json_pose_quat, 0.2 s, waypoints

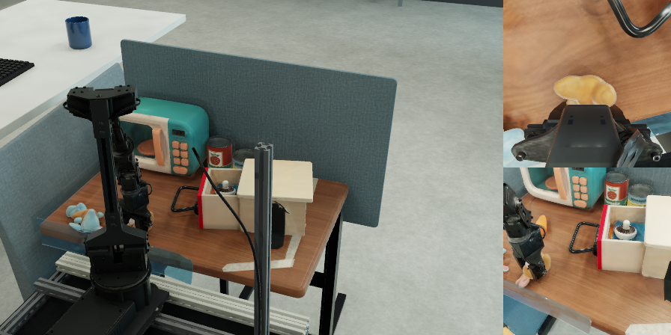R 197 106 19, 0 -1 -100, -24 -97 1, 33. Camera -632 -507 763, 79 33 -51, 39 -92 0
{"arm": {"position": [0.197, 0.106, 0.019], "rotation": [0.004, 0.992, -0.123, 0.001], "gripper": 0.033}}

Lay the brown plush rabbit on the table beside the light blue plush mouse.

{"arm": {"gripper": 0.056}}
